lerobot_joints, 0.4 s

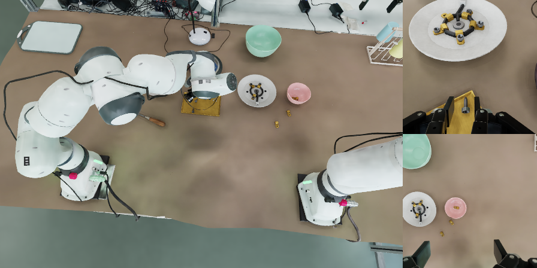R joints 5 -3 -7 -90 0 85 1, 521 -539 510, -2 0 -100, -3 -100 0, 88. L joints -72 47 17 -94 25 116 -135, 432 108 38, 31 56 -77, 88 -47 1, 31. Camera -230 -12 1044, 40 3 -92, 9 -100 1
{"right_j1.pos": 5.3, "right_j2.pos": -3.5, "right_j3.pos": -7.0, "right_j4.pos": -90.3, "right_j5.pos": 0.0, "right_j6.pos": 85.1, "right_j7.pos": 1.1, "right_grip.pos": 100, "left_j1.pos": -72.1, "left_j2.pos": 47.2, "left_j3.pos": 17.0, "left_j4.pos": -94.3, "left_j5.pos": 24.5, "left_j6.pos": 116.5, "left_j7.pos": -134.9, "left_grip.pos": 35}

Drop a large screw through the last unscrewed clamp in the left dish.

{"right_j1.pos": 5.3, "right_j2.pos": -3.5, "right_j3.pos": -7.0, "right_j4.pos": -90.3, "right_j5.pos": 0.0, "right_j6.pos": 85.1, "right_j7.pos": 1.1, "right_grip.pos": 100, "left_j1.pos": -71.6, "left_j2.pos": 49.1, "left_j3.pos": 16.8, "left_j4.pos": -91.8, "left_j5.pos": 23.0, "left_j6.pos": 114.8, "left_j7.pos": -135.5, "left_grip.pos": 34}
